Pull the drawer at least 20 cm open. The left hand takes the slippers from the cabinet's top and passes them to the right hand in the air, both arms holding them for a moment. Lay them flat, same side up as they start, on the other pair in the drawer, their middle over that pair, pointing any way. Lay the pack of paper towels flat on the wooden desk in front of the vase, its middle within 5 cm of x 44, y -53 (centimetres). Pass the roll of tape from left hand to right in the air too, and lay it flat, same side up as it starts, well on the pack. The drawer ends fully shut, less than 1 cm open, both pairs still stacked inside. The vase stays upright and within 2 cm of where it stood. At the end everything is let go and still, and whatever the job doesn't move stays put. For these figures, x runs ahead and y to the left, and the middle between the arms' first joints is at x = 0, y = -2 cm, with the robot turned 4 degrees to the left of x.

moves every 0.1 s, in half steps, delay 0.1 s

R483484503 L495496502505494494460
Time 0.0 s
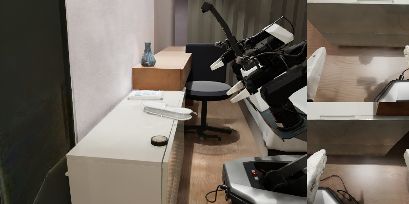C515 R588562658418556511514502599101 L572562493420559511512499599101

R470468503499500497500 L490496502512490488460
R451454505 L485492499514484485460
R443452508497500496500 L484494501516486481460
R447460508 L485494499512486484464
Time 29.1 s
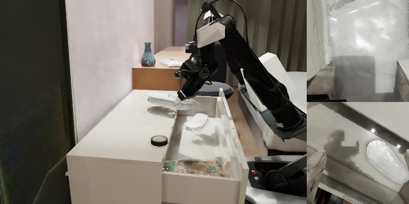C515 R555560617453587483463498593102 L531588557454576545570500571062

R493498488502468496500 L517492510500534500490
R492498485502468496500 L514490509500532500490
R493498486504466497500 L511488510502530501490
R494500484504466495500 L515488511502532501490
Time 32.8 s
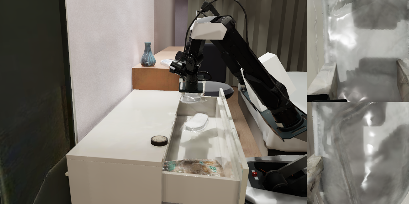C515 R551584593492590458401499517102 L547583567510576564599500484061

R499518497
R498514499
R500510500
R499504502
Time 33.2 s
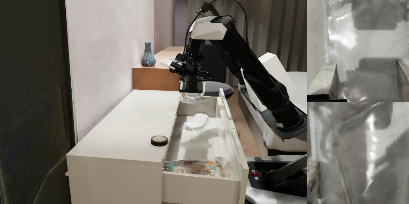C515 R551587592493590458401500517102 L547583567510576564599500484061

hold
hold
hold
R499502502500500500460
R500502500500500500460
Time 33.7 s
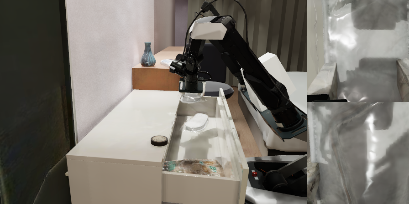C515 R551587592493590457401500516090 L546583567509576564599501484061

R497500501502502501460
R497500501502502501460
R497500501502500501460
R497500501502500501460
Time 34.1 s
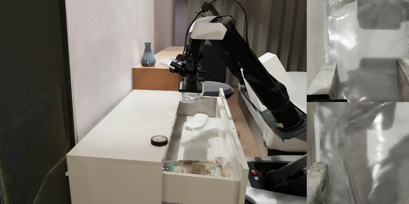C515 R551587592493590458401500516082 L546583567509576564599501485061

hold
hold
hold
hold
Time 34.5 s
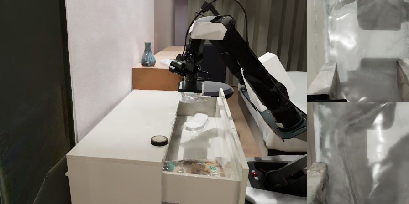C515 R551587592493591459401500516082 L546583567509576564599501485061

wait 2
L501500498500502500540
L501500498500502500540
L499502497499500502534
R504498497 L492502498498498504514
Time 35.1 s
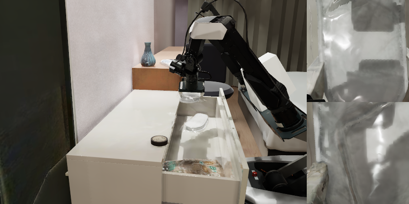C515 R551588593493591460401499516082 L547583567511575565599500483092

L494502499
L496500500
hold
hold
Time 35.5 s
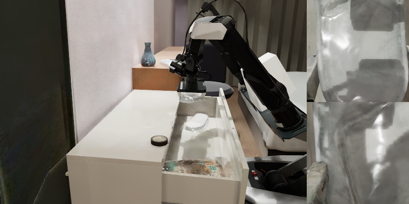C515 R550587593492591459401499516082 L547583567511576564599500483100

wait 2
L497476488
L495452473
L484444455497488501500
L469450443497476501500
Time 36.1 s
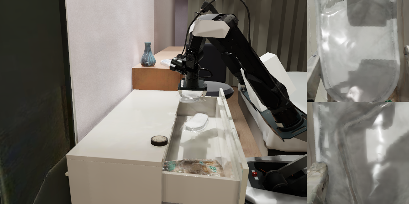C515 R551587593492591459401499516082 L546577563510576564599500484100

L475466446496478500500
L475484441492474498500
L468496436490464497500
R500500504500510500490 L464500427490458497500
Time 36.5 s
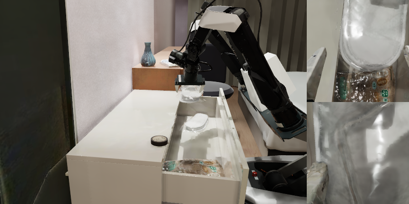C515 R551587593492591459401499516082 L540573552498579561600499504100

R500500509500520500490 L461500428492460498500
R504500515500528500490 L460500426491460500500
R503498517499534502490 L460502426489460499500
R503498512499522502490 L477500451494474499500
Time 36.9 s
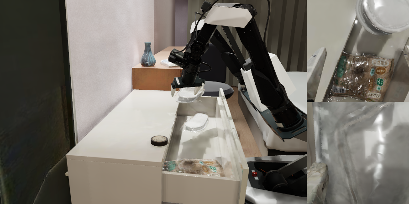C515 R551588595485591461407500536082 L533573539484582554595498531100

R504498511500520500490 L477502451494476499500
R503496512500530500490 L471504440493468497500
R502496510501522503490 L474502448495474497500
R504496511501520503490 L475504446493476497500
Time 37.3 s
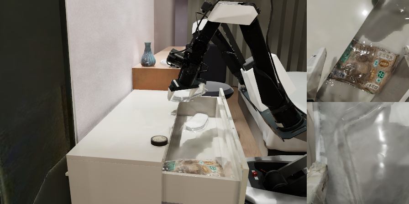C515 R551588597479591464414500550082 L528573530476585547588499547100

R503496512499528502490 L472508438493472497500
R504496511499524502490 L475508441493474497500
R504496511500522500490 L474510439494474495500
R502498510500524500490 L472514433495474493500
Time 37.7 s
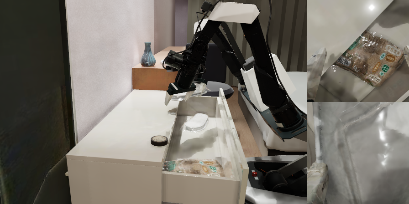C515 R552588600473591469424500565082 L524575519471587539579499561100

R502496510499524502490 L472518429493472492500
R504496511499524502490 L475522428491474491500
R504498511502524501490 L475522428492476489500
R505498509502522501490 L474524425494474490500
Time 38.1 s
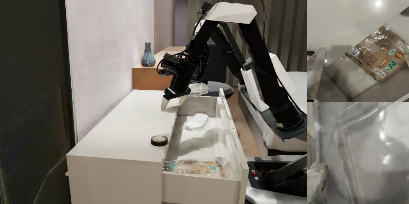C515 R552588602468591474437500578082 L518578506469590529568499573100

R503498504499514502490 L481518447495482493500
R504498506499516502490 L484518446495482493500
R502498510500522500490 L479520437495480491500
R503498508500524500490 L474524425494476490500
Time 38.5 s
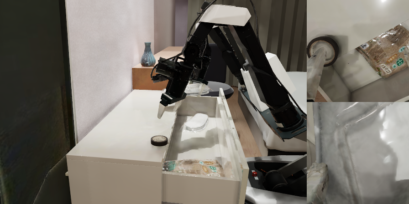C515 R553588604464591479449500586082 L514581495470593522558499581100

R502496505499514502490 L484520446495482491500
R505498504501514503490 L483518448496482494500
R505498509502522501490 L480520440497478492500
R505498507500526500490 L475524426494476490500
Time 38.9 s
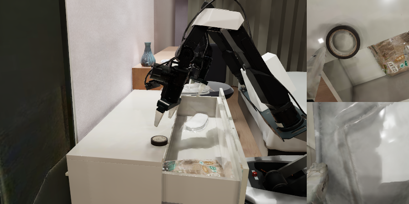C515 R553588605461591484462500592082 L509584484471594516547500588100

R506500510500530500490 L478524430494478490500
R508502511500534500490 L479520437495480491500
R510502511503536499490 L489512462498488495500
R512504512503536499490 L497506483499494497500
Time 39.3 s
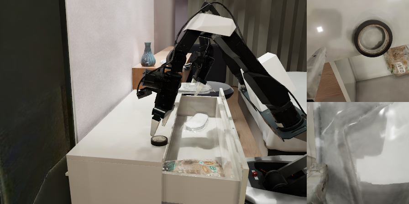C515 R554588608458590494487501599081 L505588474474596510537501593100

R511504510503536499490 L502502496
R508502511500536500490
R508502511501536498490
R507500512503536499490
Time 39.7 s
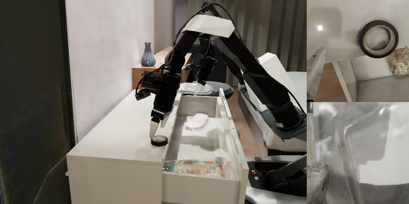C515 R556589611459591506516501599081 L505588473475596510536500593100

R506502510502536501490
R508504511502536501490
R509506513503536499490
R509506513503536499490
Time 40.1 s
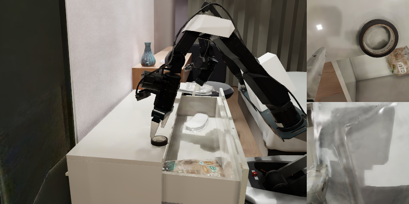C515 R558590613462591517543501590081 L505588473475596509536500593100

R508506515503536499490
R510508516503536499490
R509510518503536499490
R508510520503536499490
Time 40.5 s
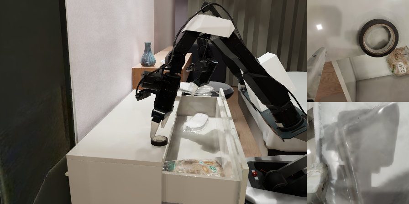C515 R560591616468591526566501575081 L505588473475596509536500593100

R510512520503536499490
R510512520503536499490
R510512520503538499490
R510512520503538499490
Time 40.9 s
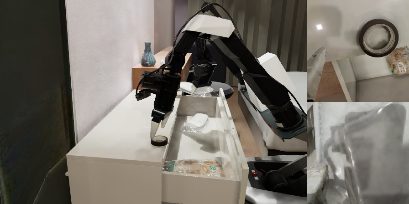C515 R563593619476591534584502554081 L505588473475596509536500593100

R510512520504538497490
R512512521504536497490
R511516523503536499490
R512518526503538499490
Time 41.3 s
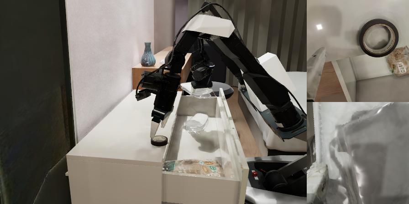C515 R565596623487591539596501529081 L505588473475596509536500593100

R512534535503538499490
R511544541503536499490
R510534534503524499490
R509530528504512497490
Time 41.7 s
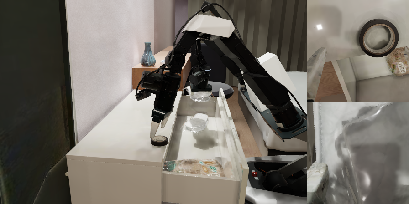C515 R567602628496591541600501508081 L505588473475596509536500593100

R507532523501506498490
R507532523503506499490
R508526521503506499490
R506520516
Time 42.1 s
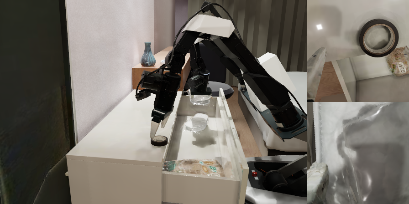C515 R568608632498591541600501501081 L505588473475596509536500593100

R504516515
R505514513503502499490
R505514513
R504514511501502498490
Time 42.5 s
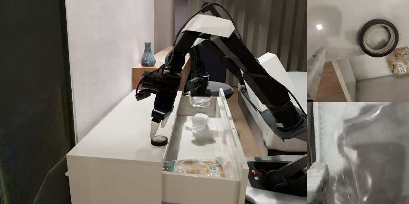C515 R568611634499591541600501500081 L505588473475596509536500593100

R504514511
R502510510503502499490
R504504506
R503502504
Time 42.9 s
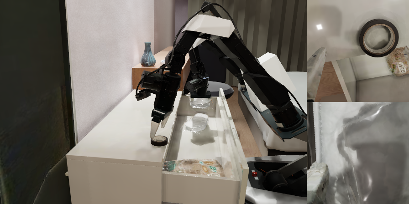C515 R569613635500591541600501499081 L505588473475596509536500593100

hold
hold
R503526517500502500490
R505552531
R512566544501506498490
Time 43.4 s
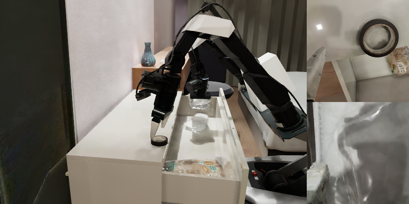C515 R568617637499591541600502498081 L505588473475596509536500593100

R514544531504506497490
R509546527504504497490
R506558525501502498490
R506554520
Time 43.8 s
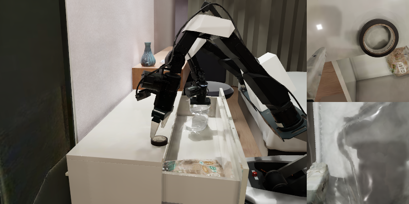C515 R569627642500591541600502495081 L505588473475596509536500593100

R511554519
R506554512501502498490
R505540509
R505536507
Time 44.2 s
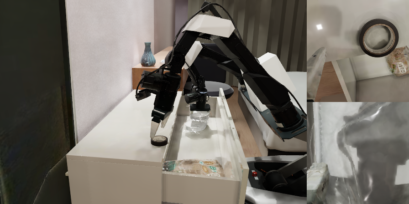C515 R572637645503591542600499494081 L505588473475596509536500593100

R499534502
R496532500
R502524501
R499520502
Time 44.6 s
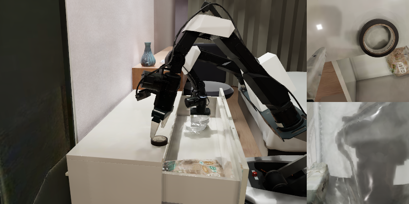C515 R571642645503591542600500494081 L505588473475596509536500593100

R497518501
R497518501
R498516499
R499516502
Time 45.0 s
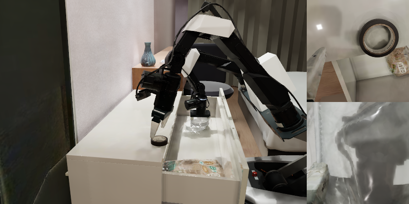C515 R571645645503591542600500494081 L505588473475596509536500593100

R499516502
R499512502
R499506502
hold
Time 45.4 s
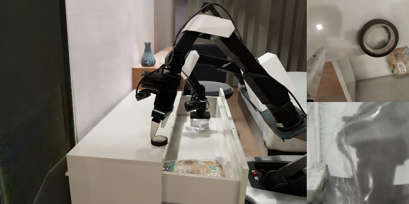C515 R571647645503591542600500494081 L505588473475596509536500593100

hold
hold
R499502502500500500521 L500500500500500500460
R500502500500500500521 L500500500500500500460
R500500500502500501517 L500500500500500500460
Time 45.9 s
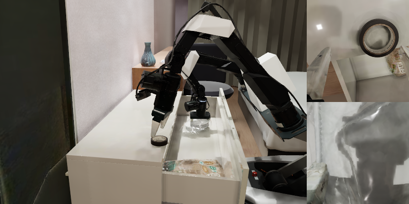C515 R571648645503591542600500494098 L505588473475596509536500593068

L500500500500500500461
L500500500500500500473
L500500500500500500488
hold
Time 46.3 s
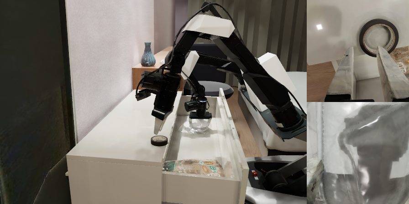C515 R571648645503591542600500494100 L505588473475596509536500593029

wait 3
L499508497
L499516497
L499524497
L499526497
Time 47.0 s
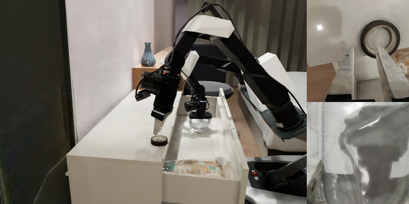C515 R571648645503591542600500494100 L504589473474596509536501593029

L501528498
L500526500
L500526500
L499526502
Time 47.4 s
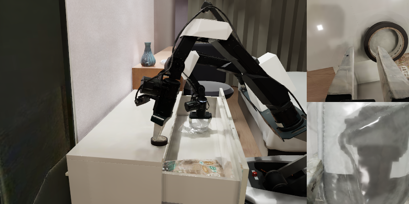C515 R571648646503591542600500494100 L504593472474596509535501594029

L501526503
L501524503
L502520505
L500518504
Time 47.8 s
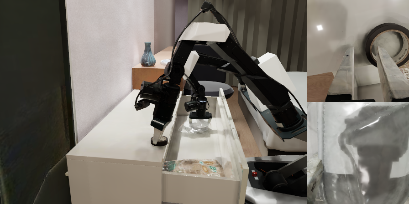C515 R571648646503591542600500494100 L504597472474596509535501594029

L500518504
L501518503
L501514503
L500508504
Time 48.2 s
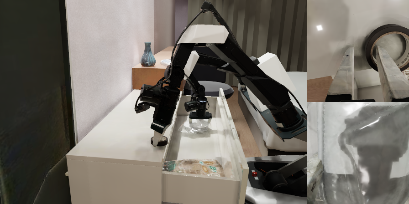C515 R571648646503591542600500494100 L504599472474596509535501594029

L500504504
L500504504
L500504504
L498502504
hold
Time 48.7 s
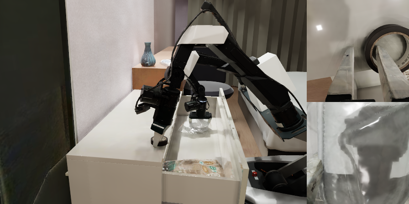C515 R571648646503591542600500494100 L504600472474596509535501594029

hold
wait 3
R500474500 L500500500500500500471
R500448500 L500500500500500500471
R497426501 L500500500500500500484
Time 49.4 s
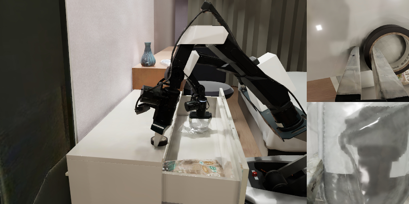C515 R571644646503590542600499493100 L505600472474596509535500594008

R495418497 L500500500500500500493
R497416496497496501500 L502500501500500500494
R497418492497486501500 L500500500500500500494
R494418488500480500500
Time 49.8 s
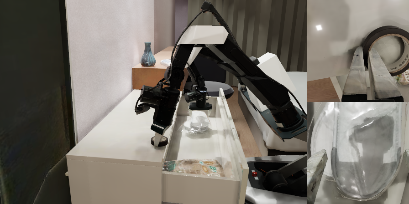C515 R571631645502591542600500495100 L505600472474596509535500594008

R493424486500478500500
R491424482499472502500 L502488501
R492424479499464502500 L502474501
R494448484497474501500 L501476498
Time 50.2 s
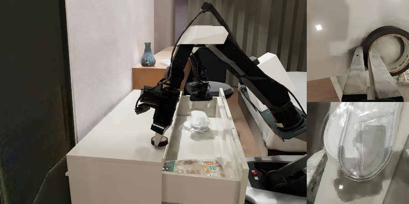C515 R569617643495590542599500513100 L505600472475596509535500594008

R494450484499474502500 L496460500
R493440483502468501500 L496446503
R492434476501462503500 L499438520498504504494
R486438473500460504500 L502438537498508504494
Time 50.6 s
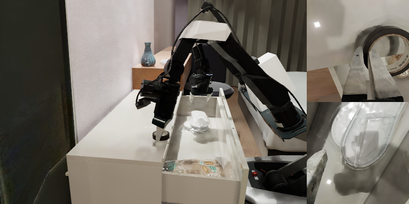C515 R568607639486590541594500533100 L506594473477597509535499594008

R485448475502460505500 L508458557501512503494
R484452477504462506500 L510476571501516503494
R484460477503462508500 L512486577502516501494
R484466477503462508500 L513490579502516501494
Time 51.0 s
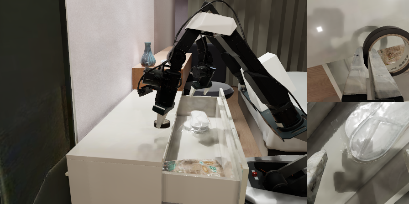C515 R564597634472588537581501558100 L507587484476597511542500591008

R485468480502464510500 L511490579501516503494
R485470480504464511500 L511490579501516503494
R485470480504464511500 L511488579502516501494
R485472480504464511500 L511488579502516501494
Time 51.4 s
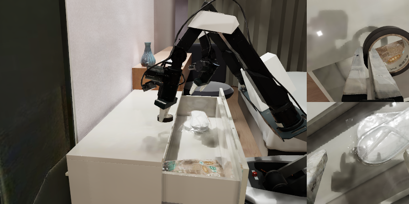C515 R560591630457585531562503578100 L510586498477597513551501586008

R483472481504464511500 L513488579502516501494
R484472481502464510500 L514490578502516501494
R485472480502464510500 L516490578502516501494
R485472480502464510500 L516490578502516501494
